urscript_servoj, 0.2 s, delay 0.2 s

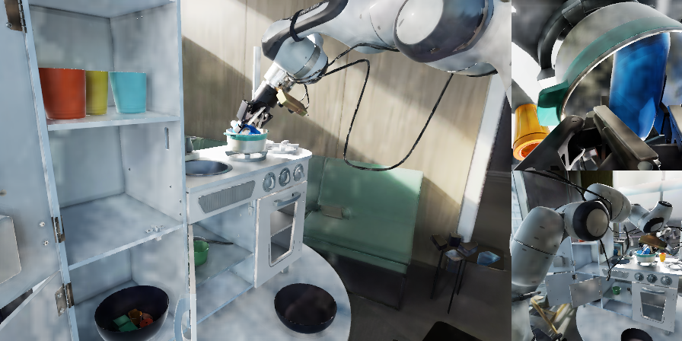R joints -25 32 12 -74 26 123 -35, 789 -132 529, 42 36 -84, -19 93 31, 42. Camera 46 472 672, 72 -64 -27, -66 -75 4
servoj([-0.4388, 0.5508, 0.2089, -1.2950, 0.4583, 2.1538, -0.6032])
rq_move(132)

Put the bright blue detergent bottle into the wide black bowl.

servoj([-0.4385, 0.5357, 0.2066, -1.2763, 0.4534, 2.1220, -0.5866])
rq_move(249)
